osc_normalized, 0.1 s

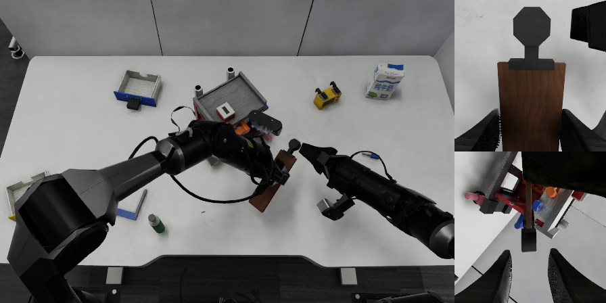R 298 -146 180, 67 63 -40, -7 59 81, 28. L 272 -80 140, 6 -59 -81, -66 -63 41, 45. Camera -14 16 840, 43 1 -90, 2 -100 0

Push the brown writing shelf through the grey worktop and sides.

[0.025, 0.029, -0.025, 0.004, 0.011, 0.000, 0.42, 0.000, 0.000, 0.000, 0.000, 0.000, 0.000, 1.00]
